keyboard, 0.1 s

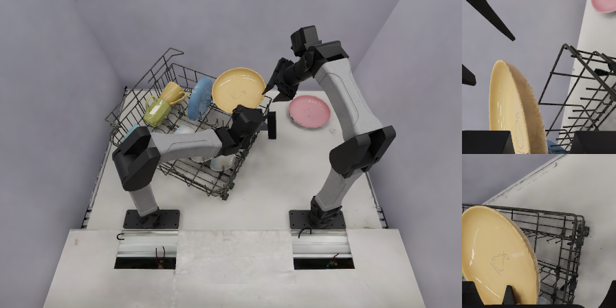R 131 567 542, -37 82 43, 82 51 -27, 44. L 29 633 546, 22 28 93, 16 93 -32, 13. Camera 855, 0 87 49, 100 0 0

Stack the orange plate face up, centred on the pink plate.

R> x1 L> f1 x13
